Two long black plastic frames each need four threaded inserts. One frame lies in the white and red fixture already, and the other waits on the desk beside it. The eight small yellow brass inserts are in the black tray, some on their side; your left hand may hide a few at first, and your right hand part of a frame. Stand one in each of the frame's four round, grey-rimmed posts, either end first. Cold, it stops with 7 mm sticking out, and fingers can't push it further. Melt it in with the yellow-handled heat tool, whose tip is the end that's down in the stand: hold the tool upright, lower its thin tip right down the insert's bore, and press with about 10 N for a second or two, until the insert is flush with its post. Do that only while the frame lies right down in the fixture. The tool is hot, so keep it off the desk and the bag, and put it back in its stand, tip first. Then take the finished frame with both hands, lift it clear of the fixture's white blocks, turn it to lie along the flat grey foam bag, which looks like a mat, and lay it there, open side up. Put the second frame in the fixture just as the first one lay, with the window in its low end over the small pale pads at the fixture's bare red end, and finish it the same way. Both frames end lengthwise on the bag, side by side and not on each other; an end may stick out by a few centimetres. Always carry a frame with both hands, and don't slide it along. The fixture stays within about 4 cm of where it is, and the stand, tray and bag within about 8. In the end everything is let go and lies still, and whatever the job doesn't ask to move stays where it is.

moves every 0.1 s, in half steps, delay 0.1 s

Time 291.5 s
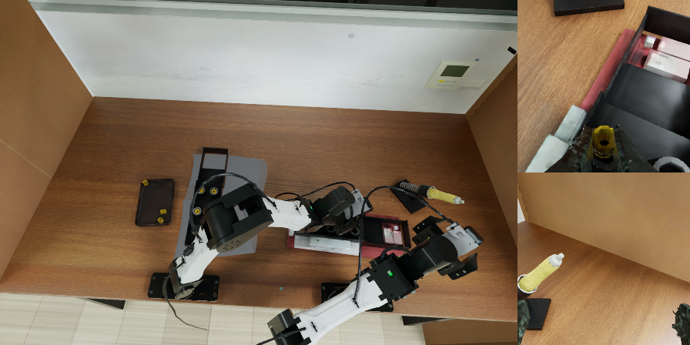C558 R626671310587522544545499411093 L581714340579557524529500404015

L496518494
L496518494
L494518494
L494516496
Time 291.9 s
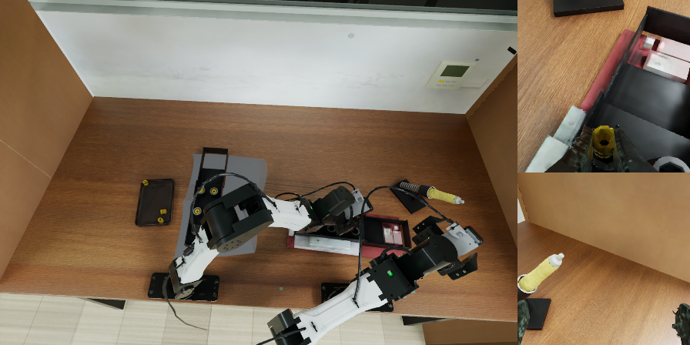C558 R626671310587522544545499411093 L581714339579557523528500404015

L494516496
L494516496
L494516496
L494514496
L494514498
L494514498
L494514498
L494506500
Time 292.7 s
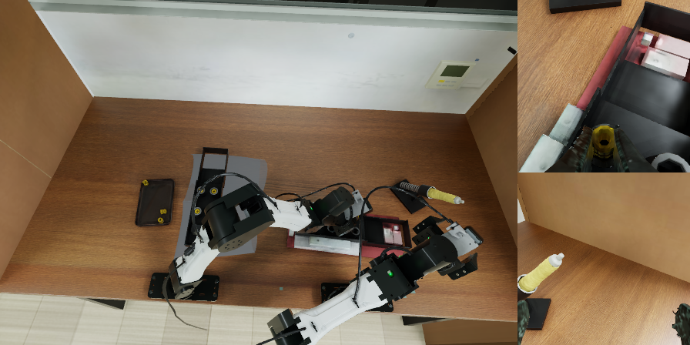C558 R626671310587522544545499411093 L581715339579557522528499404015

L494506500
L494506500
L494506498
L494506498
L494506498
L494506498
L494506498
L494506498
L496504498
L496504498
L496504500
L496502500
L496502500
L496502500
L496502498
L498502498
L496502498
L496502500
L496502500498500502519
L496502498498500502519
